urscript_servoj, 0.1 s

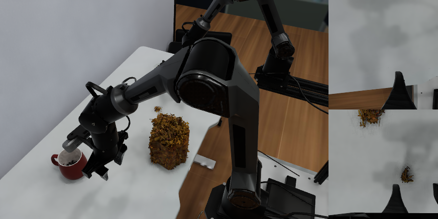R joints 24 128 -61 -3 26 -5, 348 -181 66, 7 2 -100, 50 -87 1, 51. L joints 9 104 -59 0 48 14, 324 354 202, 0 0 -100, -12 -99 0, 48. Camera 39 618 780, 31 -64 -71, -90 -43 0
servoj([0.4113, 2.2368, -1.0571, -0.0485, 0.4617, -0.0948]) # right
rq_move(124) # right
servoj([0.1512, 1.8075, -1.0375, -0.0063, 0.8426, 0.2524]) # left
rq_move(132) # left

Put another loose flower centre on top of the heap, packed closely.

servoj([0.4211, 2.2651, -1.0728, -0.0512, 0.4636, -0.0843]) # right
rq_move(122) # right
rq_move(130) # left
